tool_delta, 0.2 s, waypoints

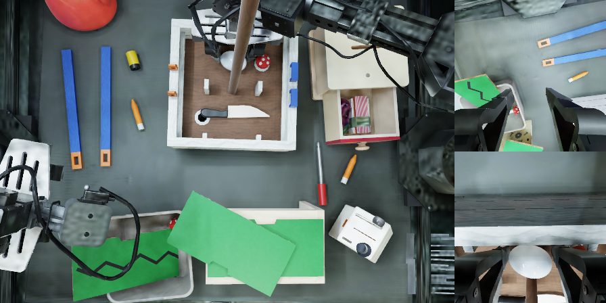R 30 639 205, -1 99 -13, 100 0 -5, 50. L -240 493 -47, 0 100 0, 18 0 98, 42. Camera 701, 3 100 3, 100 -3 0

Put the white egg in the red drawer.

R499498496500500500490 L500500500500500500501
